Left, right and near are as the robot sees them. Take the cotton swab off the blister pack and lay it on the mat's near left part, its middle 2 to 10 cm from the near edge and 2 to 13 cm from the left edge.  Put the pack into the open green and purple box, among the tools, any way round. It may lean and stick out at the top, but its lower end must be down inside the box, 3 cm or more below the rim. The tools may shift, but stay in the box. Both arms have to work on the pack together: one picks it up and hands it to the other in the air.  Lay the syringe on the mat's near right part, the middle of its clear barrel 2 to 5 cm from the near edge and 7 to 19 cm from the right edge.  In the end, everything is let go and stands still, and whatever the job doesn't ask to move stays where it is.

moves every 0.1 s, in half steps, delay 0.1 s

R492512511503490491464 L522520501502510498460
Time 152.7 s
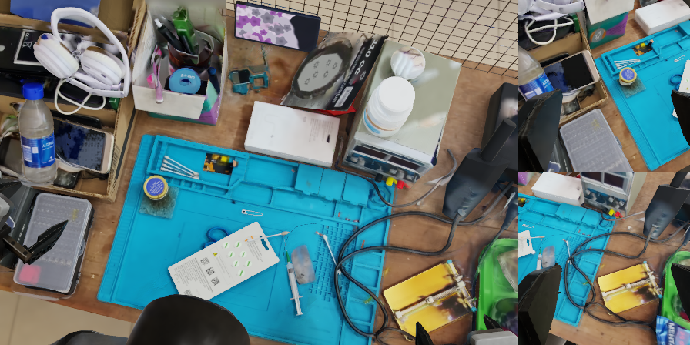C574 R560696259492558581600507505080e552691193 L431698299550552569580503440080e404697239

R484524525507480483464 L542540500503522495460
R480530531509476476477 L561558499503530495460
R478528530507476477495 L567562500501534496477
R482524525505478479500 L563556501504532497489e510524486
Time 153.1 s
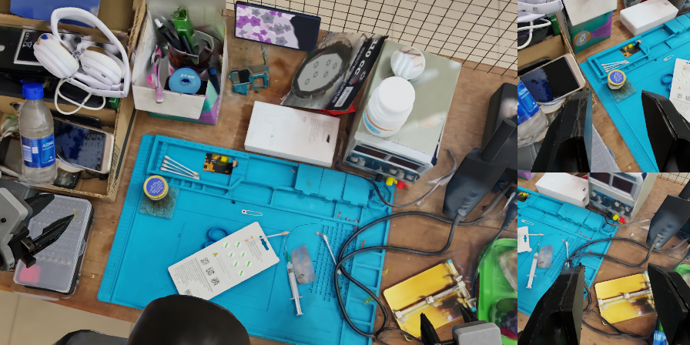C574 R557700263488555583599498516045e551694193 L439705299562548562571500429027e405702238

R482524525505480481500 L559556501504532497500e508520487
R482526525505478479500 L563556501505532495500
R482524525505480481500 L559552501505530495500
R482524525507480479500 L562552499506530497500
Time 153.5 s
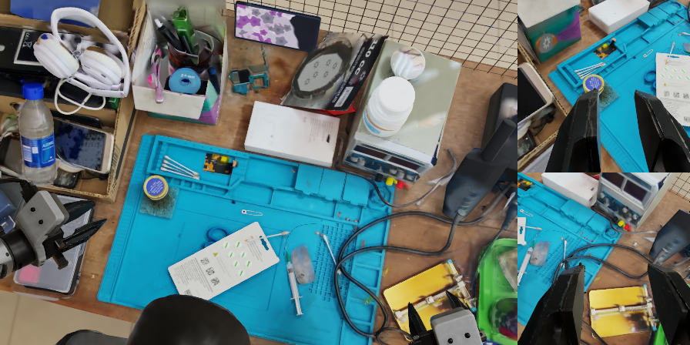C574 R555704267484554583595487527045e551697194 L449715299573545551558499418025e407707237

R480524525507478479500e498504498 L566554496506532497500
R481522523507480481500e498500498 L564548496506532497500
R479522523505478481500 L566548496504528497500
R480522525507478479500 L568548496502526500500
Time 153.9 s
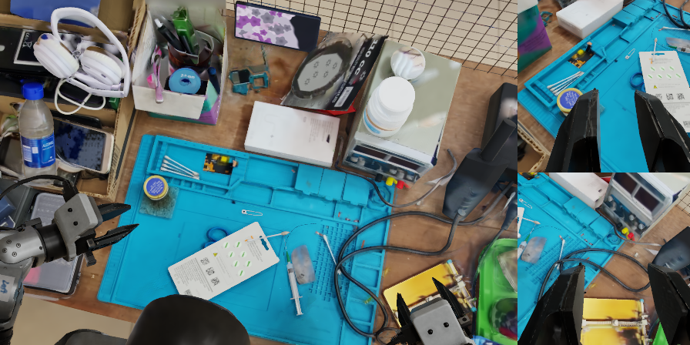C574 R552708271480552583590477536045e550698194 L459723299582541539543500410025e408711240

R482522525507478479500 L568546494500524502500
R480522525507478479500 L572544493497520507500e499500545
R479522523507478481500 L573542491494514511500e500498555
R479522523507478481500 L579542490492512513500
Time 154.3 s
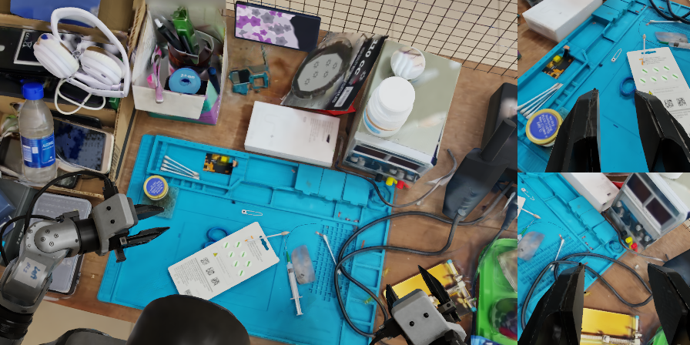C574 R549712274476551582583467545045e551700196 L469730299584544531534500406025e409713246

R482522525507480481500 L583540485490512512500
R480522525507478479500e514492514 L582542483488512514500
R480522525507478479500e516490514 L580544480486510516500
R477520524507478481500 L580544478486510516500
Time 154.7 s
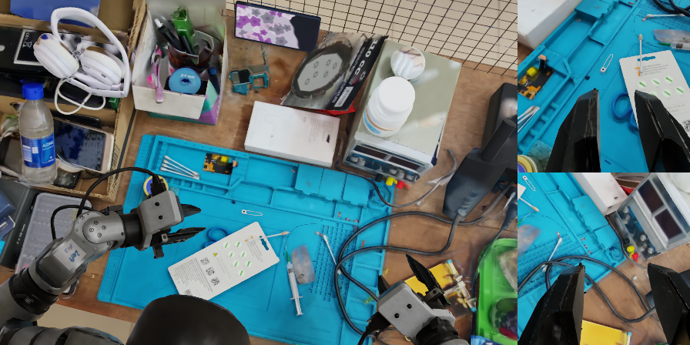C574 R547716278472551581574457552045e553700198 L483736300582551525530499404025e413716259

R479520523507480481500 L578544478486512516500
R479518523507480481500 L570542481488512516500
R484514517506484487500 L548532485492508511500
R486510512504486489500 L539526488496506511500
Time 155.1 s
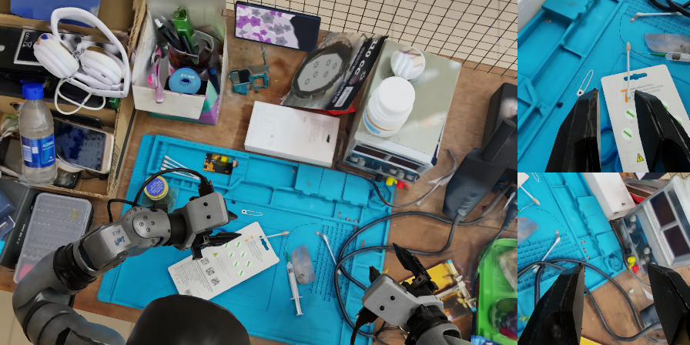C574 R545721283468551580563448558045e555700201 L497744297579559516524494403025e424721271

R488508512504488489500 L536516495499506508500
R486506512504488489500 L538510498501506506500
R487504510505490491500 L530510497499504506500
R489502508505490491500 L526506498
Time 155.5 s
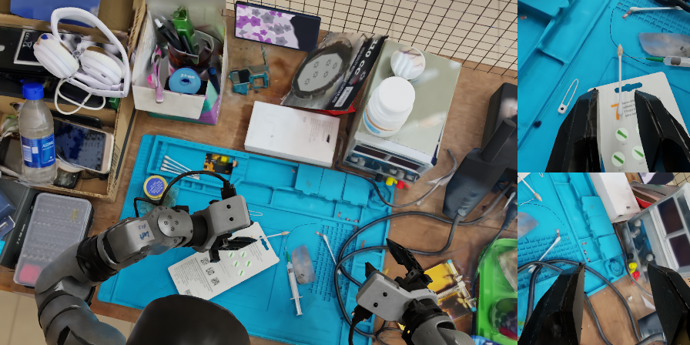C574 R544723284467552579558445560045e556701203 L502747296577563513523492403025e430723275

R491500507505492493500 L522502501502504502500
R491498507503492493500 L520498501504504501500
R491496507503492493500 L520494501504504501500
R491496507503492493500 L520494501e513492516
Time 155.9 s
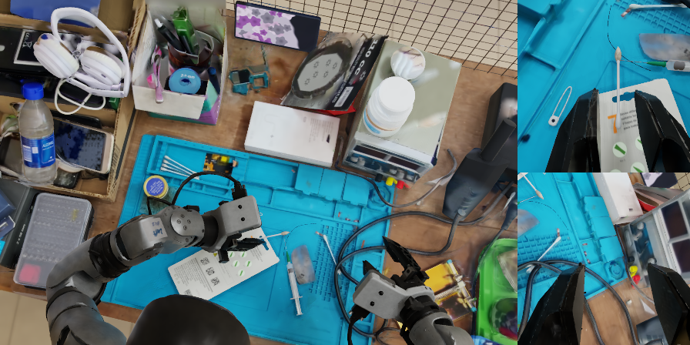C574 R543724285466552578555443561045e556701204 L505749296575565511522491403025e433724276

R491498505503494495500 L518496501504504499500e509490517
R493496505503494495500 L518494497502506498500
R493494505503496495500 L516490496502506498500
R495492505503496495500 L514486498504504497500
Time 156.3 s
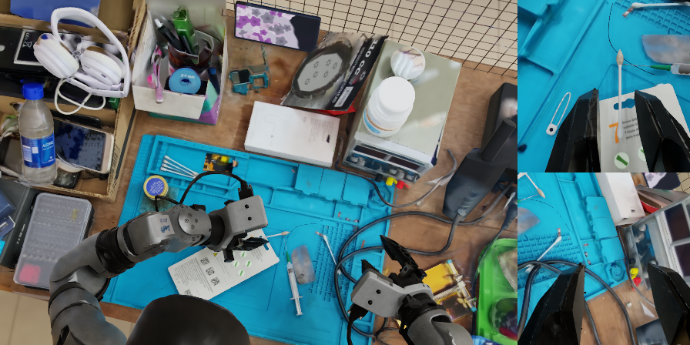C574 R543725285465552578553442562045e557701205 L506751296573567511522491403025e435723278

R494492503504496497500 L512484498503504495500
R492490503504496497500 L510486498503504495500
R492490503504496497500 L508484499505504495500
R494492503 L508484499505504495500
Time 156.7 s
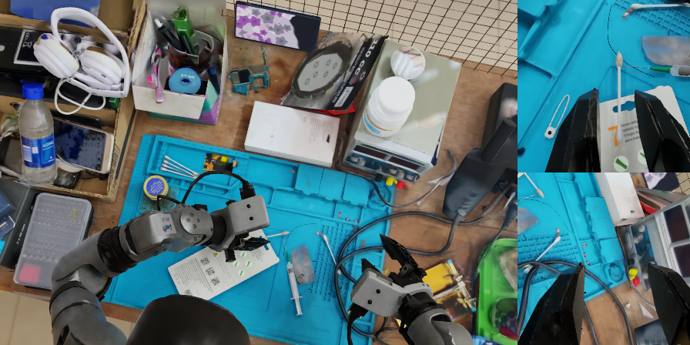C574 R542725286465552578552442562045e557701205 L507750296574567510522491403025e435723278

R496494501 L506488499504502497500
L504492499
L502496500
L502496502
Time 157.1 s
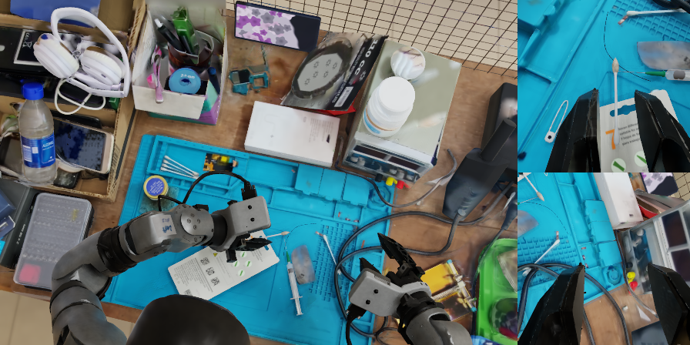C574 R542724286464551578551441562045e557701205 L507749296574566510520492402025e435723279

L502496502
hold
hold
hold
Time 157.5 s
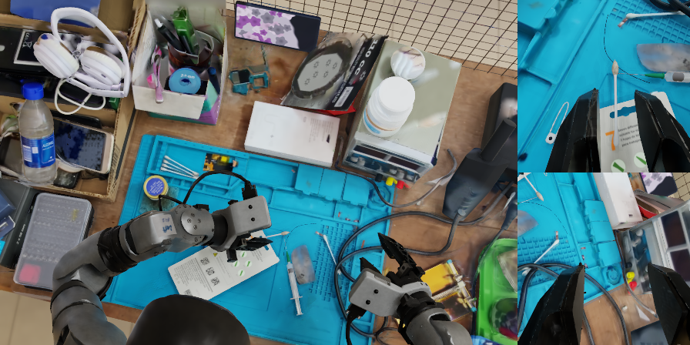C574 R542724286464551578551441562045e557701205 L507749296575566511521492402025e436723279

hold
L506508501
L512514500
L514520502502502500500
L512518502
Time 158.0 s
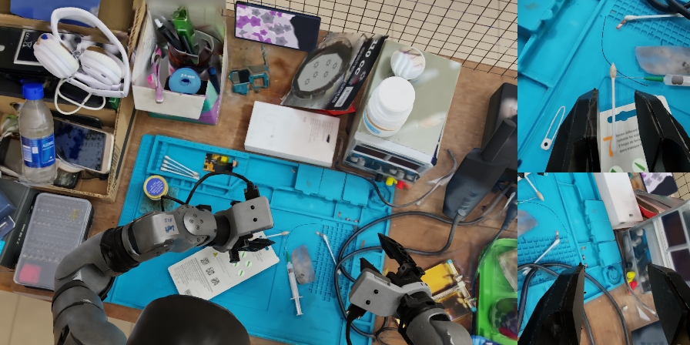C574 R542724286464551578551441562045e557701205 L509750296575565510520492402025e436723279

L510516502
L510514502
L510514502
L510514502
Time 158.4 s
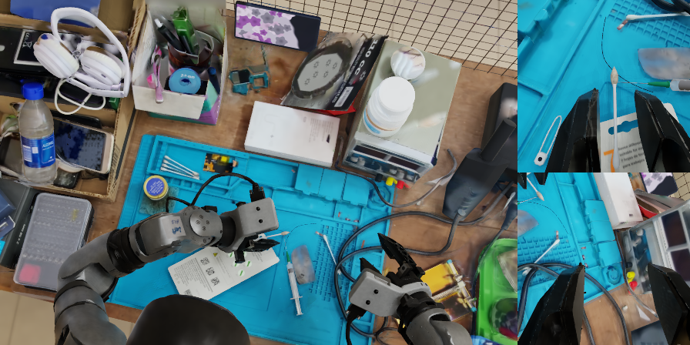C574 R542724286464551578551441562045e557701205 L511752296575565510520492402025e438724278

L506510501
L502506500
hold
hold
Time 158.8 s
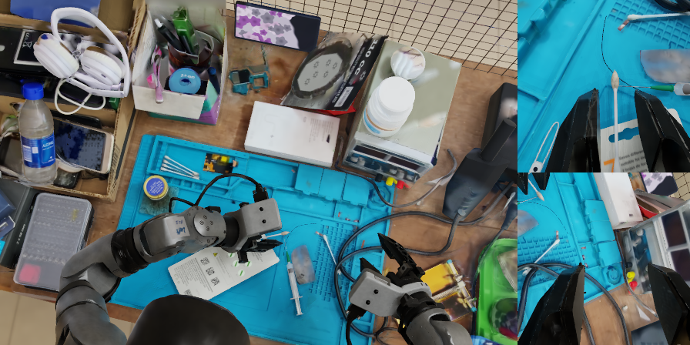C574 R542724286464551578551441562045e557701205 L512753296575565510520492402025e438724278

hold
R486510498503494491500 L500502500500502502475
R471518494508486485500 L500502500500502502475
R456526492509480478500 L500502500500500502488
R452528491509478478500
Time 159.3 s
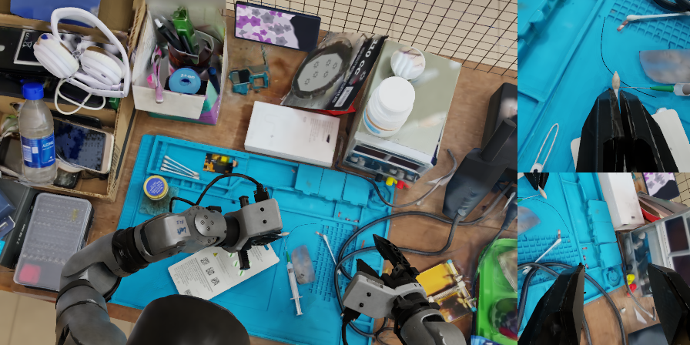C574 R539726285464552578542435563045e557701204 L512753296575565510519493402003e439724279

R450528489509478476500 L496474501
R450528487509478476500 L496444499
R452526489509480478500 L470442486502508498498
R456524491507482481500 L445462472503518495498
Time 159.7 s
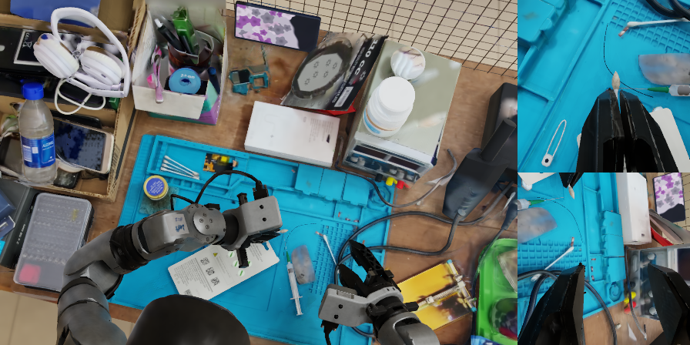C574 R532730284463553576524426563045e556702204 L510747296575566510519494402003e436722279

R462520492506484485500 L435480471505520495498
R465518493506484487500 L442480464505522491498
R463520494508484487500 L440482465505522491498
R460520492508484487500 L437486469507522493498
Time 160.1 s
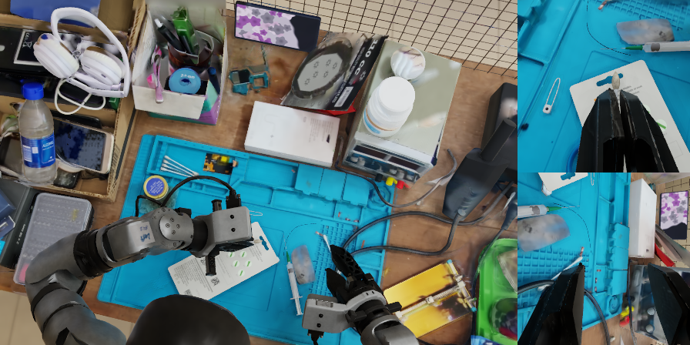C574 R528733283462554575513423562045e556702205 L498746291575566503509495401003e425717276

R460518490506484487500 L439484471511524490498
R460518492506484485500 L437486471511524490498
R462518492506486487500 L438486475511522490498
R460520492506486487500 L440482479512522488498
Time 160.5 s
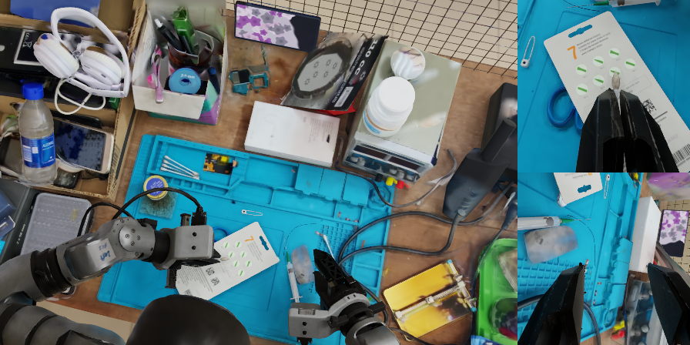C574 R522737282461555574498419559045e556704206 L483746283576564493494497400003e411707265

R460520490506484485500 L436484481515522490498
R460518492506484485500 L435484484515522492498
R458522492504486487500e480534503 L433484486517524491498
R457524494504486489500e476540504 L435484488517522491498
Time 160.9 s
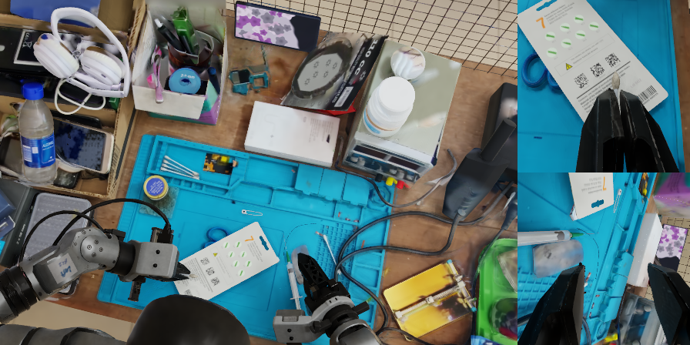C574 R517740281461556574486418555045e554708207 L471746277578561486482500402003e405697256

R459524494503486491500 L438488489515520492498
R471522492501490492500 L455490497513516494498
R469522497500494498500 L472508500510510497498
R468522501 L482524501504504499498
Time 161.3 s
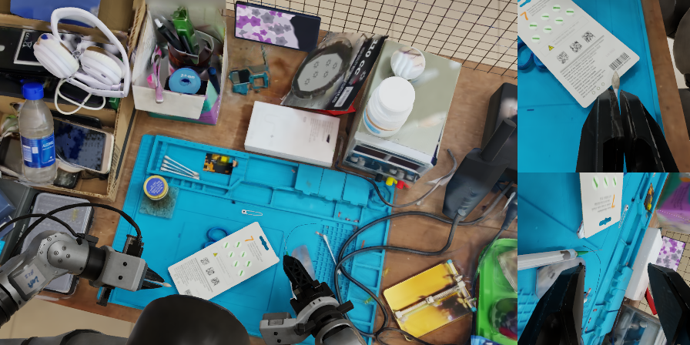C574 R513743281460556573479417552045e551713208 L463745275578559482472508404003e403695250

R468524503 L485534496
R471522498 L486532490496500503498
R475518498 L488528490
R477514497 L491522491
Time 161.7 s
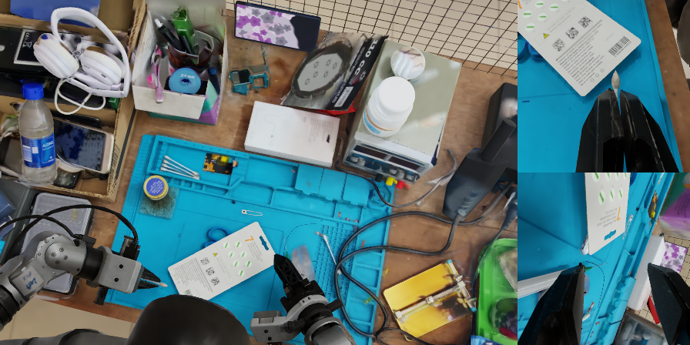C574 R510746282460556573479417552045e549717209 L461750275578560482471509405003e404698250

R478512499 L491520493496500501498
R478510499 L491518493
R477510497 L491518495
R477510497e482516499 L491516493498500500498
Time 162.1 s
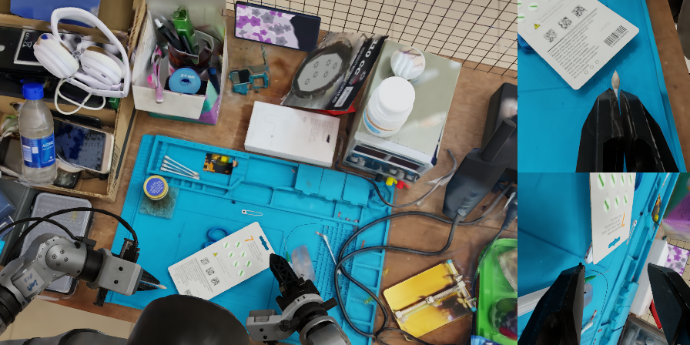C574 R509748283460556573479417552045e547718209 L461752275578560482470509405003e404700249

R481506497e484512498 L493512495
R485502496 L493506495
R489502496 L495504497
R487502496 L495502497
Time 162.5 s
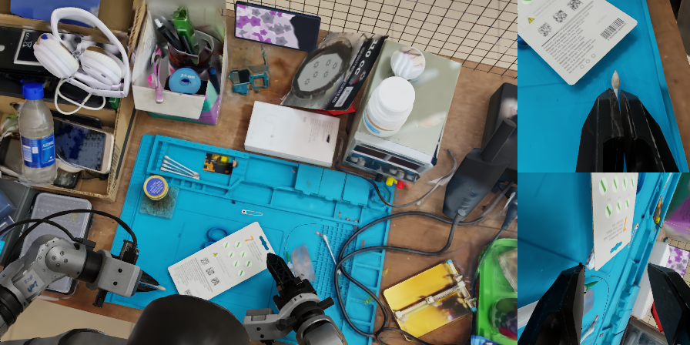C574 R508749283460556573479417552045e546720209 L460754274578559481470510405003e404701249

R487500496 L495502497
R489500494 L495502497
R491500495
R493498497
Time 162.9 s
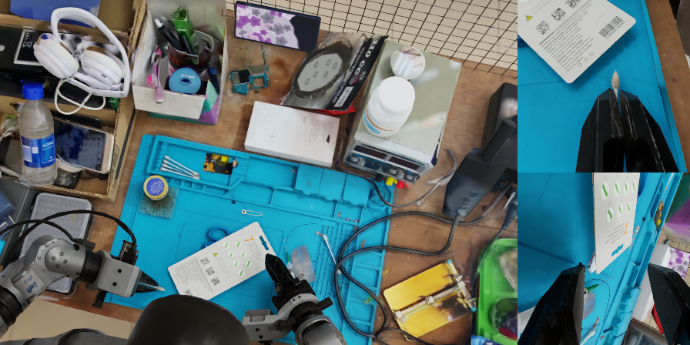C574 R507749283460556572479418553045e546720209 L460754274578560481470509405003e404701249

R496498499
R498496500
hold
hold
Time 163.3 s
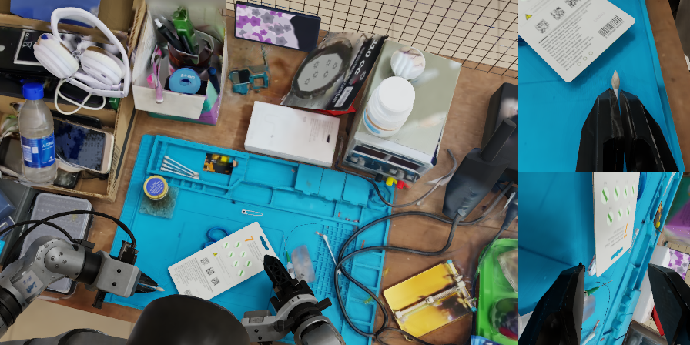C574 R506749283459556572479417552045e545720209 L459754274578559481470509405003e404701249

hold
hold
R495504509 L500500500500500500514
R492508515 L500500500500500500513
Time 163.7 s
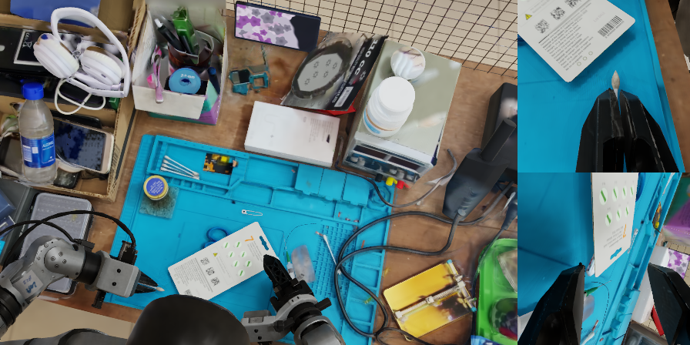C574 R506749283459555572480417552045e545721210 L459754274578559481470509405006e404700249

R489516524 L498474502498500500509
R491520524 L499454504
R493516519 L501454508
R497512509 L509458517502494498500
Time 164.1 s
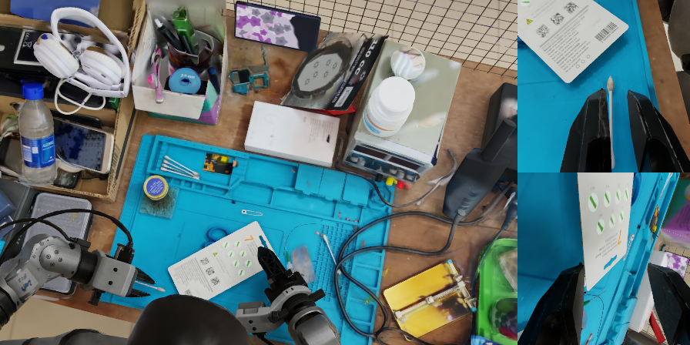C574 R503750287458555572480417552045e544723213 L459749273577560480470506405015e403696249

R503508504 L507464521498490498500
R502504502 L507464521496490499500
R502504502 L507470519496492499500
R502504502 L506476515498494498500
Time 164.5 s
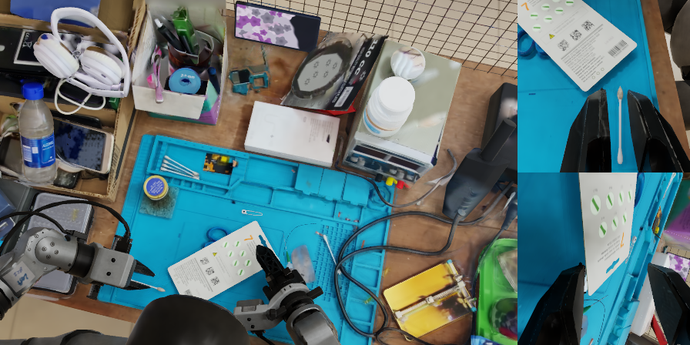C574 R503751287458555572480417552045e543724213 L459744276579559482474504403015e403693250

R503504504 L504480512498494498500
R502504502 L503484510498494498500
R502504500 L503484510
R502502500 L503484510498496500500
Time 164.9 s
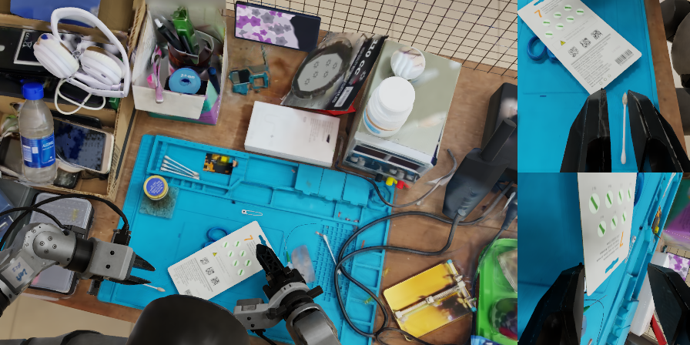C574 R503751287458555572480417552045e543724214 L460741278580558483478502403015e403692250

L502486510498496500500
L501490508
L501494506
L501498504
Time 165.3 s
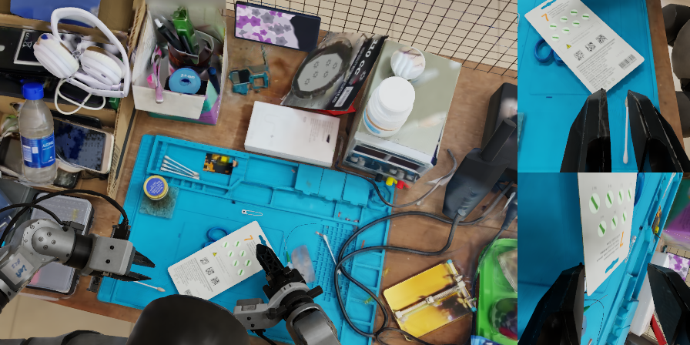C574 R503751287458555572480417552045e543724214 L461739279580558484479501402015e403691250

hold
hold
R502500500500500500460 L501494508500498498520
R502498500500500500460 L504490516499498496520
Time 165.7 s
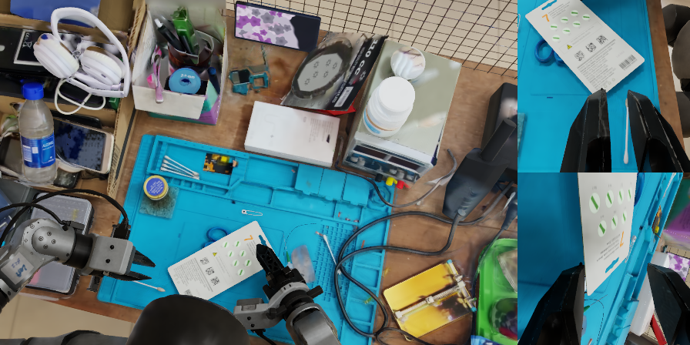C574 R504752287459557572479418553030e543724214 L461739279580558484479501402023e403691251

R498490500502498502470 L507484521497496492511
R498486502502498502490 L508484523495496491500
R498486500 L508482525492496489500
R498486500 L508480529492496489500
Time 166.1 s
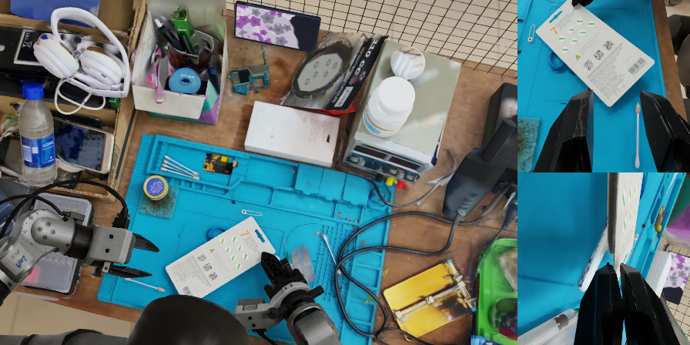C574 R504751287459557572479418553004e544723213 L462735283583553484481501402034e403691254

R498466500516496502500 L511478531492496487500
R498448502533490505497 L511478533492496485500
R498434502545486505498 L511476533492496485500
R497430505550484507499 L511476531490496485500
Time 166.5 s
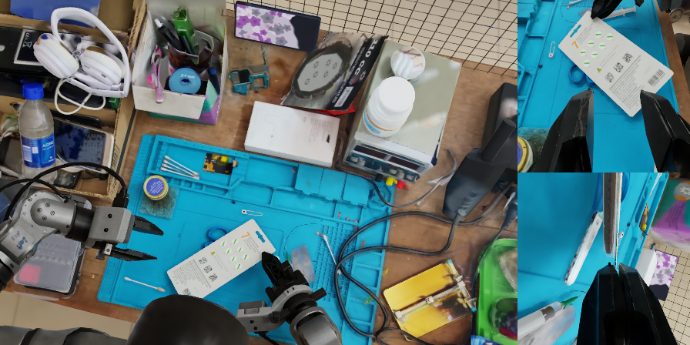C574 R504745287455546577479411541001e545721212 L465730289588545484482500402034e405692259

R495428505550486507500 L512476526488496486500
R496428503550486507500 L512476524488496488500
R498432500547482503500 L513476518488496488500
R498436498544480499500 L515474518490496487500
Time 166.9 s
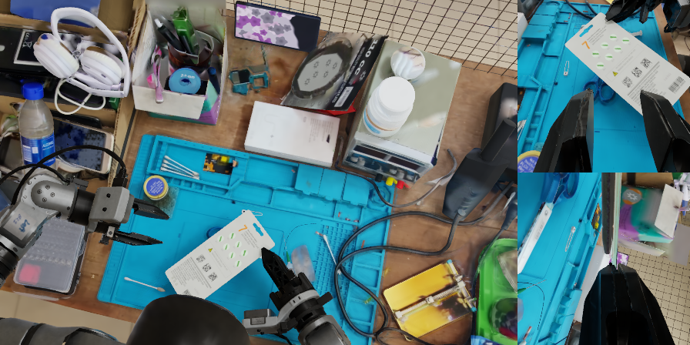C574 R504734288447522582480403513001e548718210 L468725294591537483483496402034e406694262

R500444498539476492500 L516470514487498492500
R502450498538472486500 L516470512485500496500
R502454498536470482500 L517470505482502499500
R502456498534470483500 L519468503482502499500
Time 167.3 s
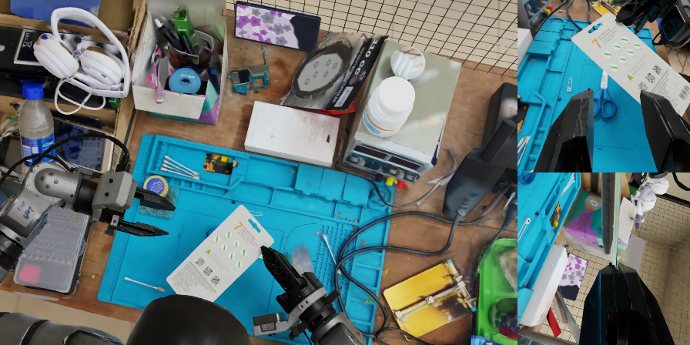C574 R504726288435508576473404488001e553713212 L471719296593531480482490402034e407694265

R502456498534472483500 L518468499482502501500
R504458497533472481500 L520466497484504500500
R506458497535472480500 L521466493484504500500
R506458497535470480500 L521464493484504500500
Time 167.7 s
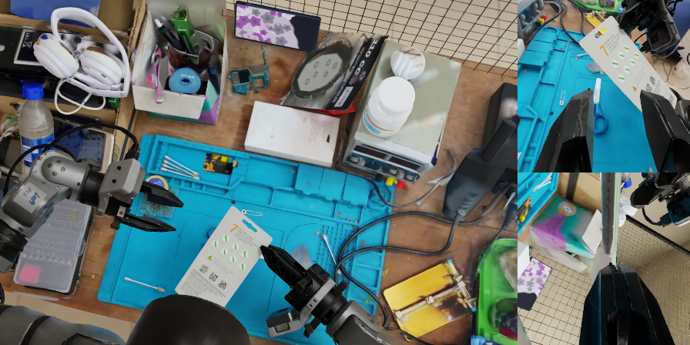C574 R504719287423503564467413464001e558709216 L475713295593529475480481404034e408693269

R506458497534470483500 L523466490482502499500
R508458497533472481500 L523464492482502499500
R508460497533472481500 L523464490482502499500
R508458499535472480500 L523464490484504498500
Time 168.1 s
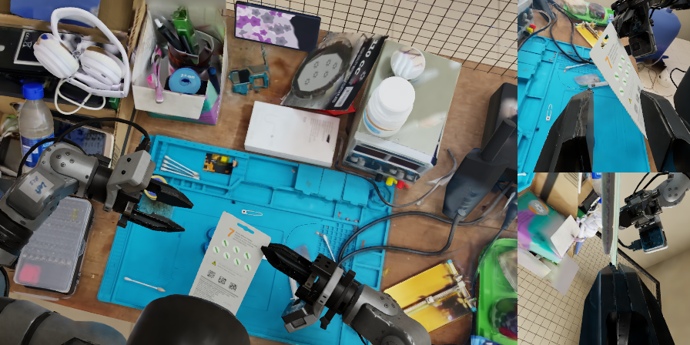C574 R504713287413500549468425442001e561705221 L479707294592525470478471407034e410693272

R508458501533472481500 L523464490484504500500
R510460500533474481500 L523464492484502500500
R512460498533474481500 L525470492482502501500
R512458498535474480500 L527476492482502499500
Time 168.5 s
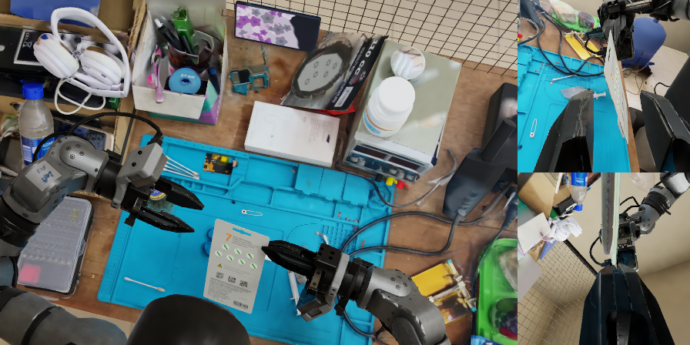C574 R504707286406502534472439426001e563702226 L482701292591522466475464410034e412692275

R510470502524484486500 L531486489488502500500
R509482505511494494500 L529494492
R509492507 L527496490
R507490507 L517496495
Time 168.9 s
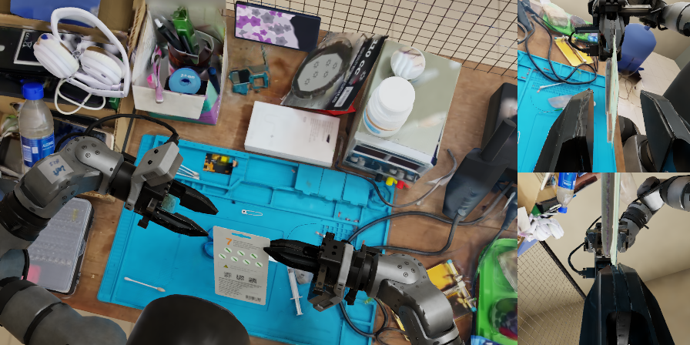C574 R504703286403505525476449417001e563700229 L487699290591520463474458413034e415694279

R507490507 L514496496
R507490505 L514498498
R505490505 L516498496
R505492503 L516498496
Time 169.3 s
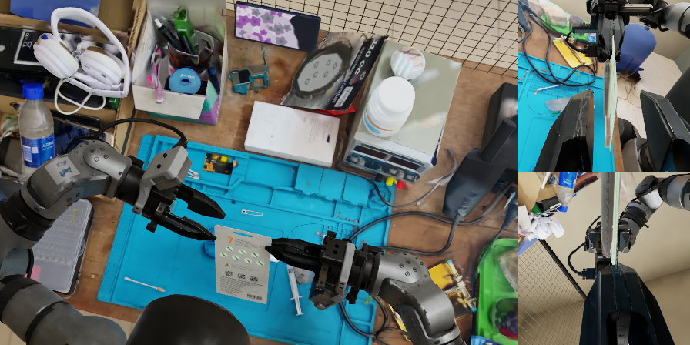C574 R505703286403505525476450417000e563700229 L490699289591520463475457413034e416695280

R502496502 L516498496
L516498496
L510496498
L506496501
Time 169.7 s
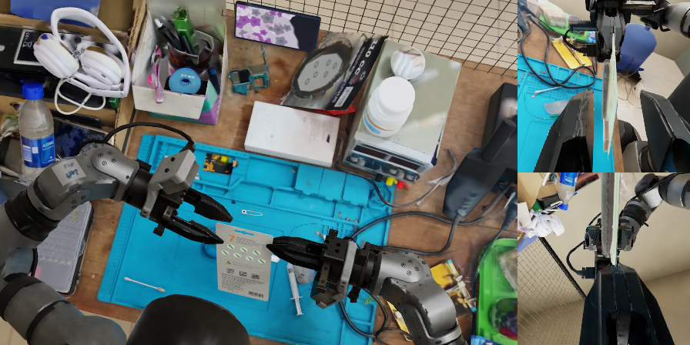C574 R505702287403505525476451416000e564699230 L492700288591520463475457413034e416696280

L502494502
L502494502
L503494504
L503494504
L503496504
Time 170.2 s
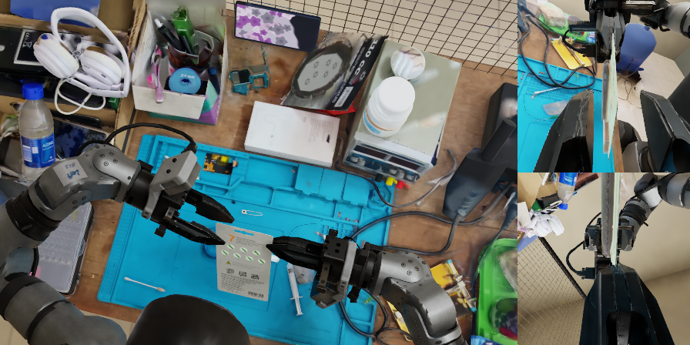C574 R505702287403505525476451416000e564699230 L492700287591520463474458413034e417696281

hold
hold
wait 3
L500500500502498500467
L500500500502498500467
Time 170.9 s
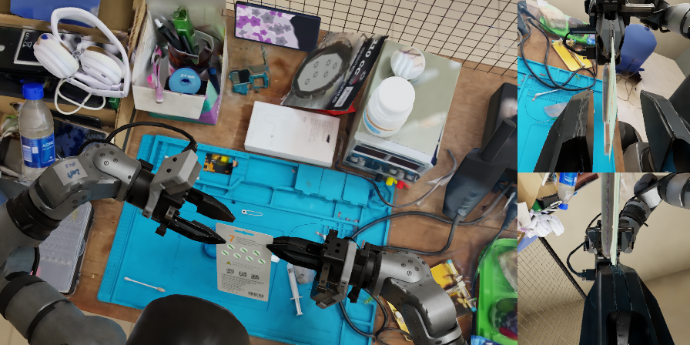C574 R505702287403505525476451416000e564699230 L493699288591520464475458413021e417696281

L500500500500500500480
hold
hold
hold
